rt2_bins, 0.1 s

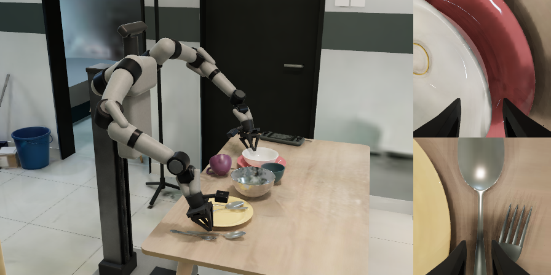R 465 -384 32, 40 10 -91, 15 -99 -5, 21. L 429 292 56, 30 -25 -92, -71 59 -39, 35. Camera 921 -1650 840, -32 88 -34, 94 35 0

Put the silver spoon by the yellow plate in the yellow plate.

0 129 128 127 128 128 128 199 128 128 128 128 128 128 154
